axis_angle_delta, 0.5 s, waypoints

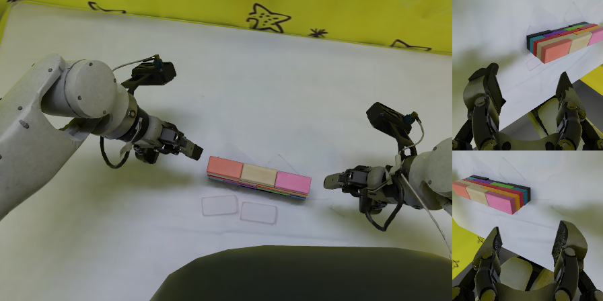R 362 -154 98, 9 50 -86, -15 -85 -50, 72. L 414 126 99, -9 -51 -86, -15 -84 52, 71. Camera 171 33 1014, 26 1 -97, 5 -100 0

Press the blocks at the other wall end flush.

right position: 0.0 -0.1 0.1; gripper: 8.5
left position: 0.0 0.1 -0.1; rotation: 0.93 0.24 -0.26 0.4; gripper: 8.5
